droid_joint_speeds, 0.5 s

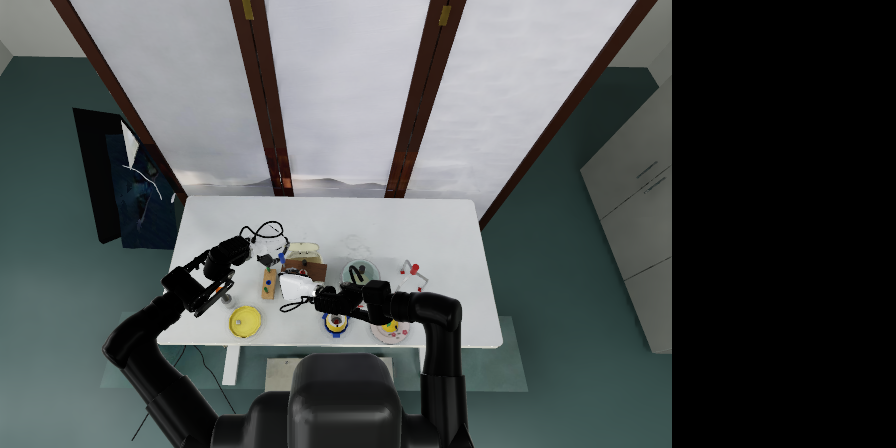R joints 105 -5 -20 82 -123 0 -2, 409 97 185, 21 0 -98, -1 100 0, 24, tips -53 128 177, -58 175 195, -58 128 143, -77 133 132, -96 140 122. L joints -95 46 -1 -84 79 -31 0, 473 142 261, -16 -31 -94, 82 -57 5, 15, tips 38 119 197, 41 171 209, 43 126 150, 64 130 145, 85 133 139. Camera 22 -6 1269, 49 -1 -87, 0 -100 1

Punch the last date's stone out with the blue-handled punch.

[-0.10, 0.09, 0.13, -0.67, 0.11, -0.15, 0.63, 0.67, 0.000, 0.000, 0.000, 0.000, 0.000, 0.000, 0.000, 0.000, 0.000, 0.000, 0.000, 0.000, 0.000, 0.000, 0.000, 0.52, -0.01, 0.21, 0.29, 0.37, 0.62, -0.34, 1.00, 0.000, 0.000, 0.000, 0.000, 0.000, 0.000, 0.000, 0.000, 0.000, 0.000, 0.000, 0.000, 0.000, 0.000, 0.000]
